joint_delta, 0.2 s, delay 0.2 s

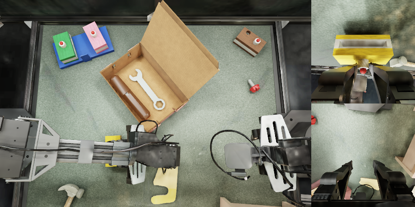R joints 6 -24 38 -2 77 3, -18 -247 166, 1 1 -100, -99 -10 -1, 43. L joints -5 39 -11 -2 109 -6, -30 133 70, -1 72 -69, -100 -5 -4, 18. Camera -1 2 712, 18 1 -98, 1 -100 0

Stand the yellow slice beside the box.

R500500500500500500499 L492526471496497522482
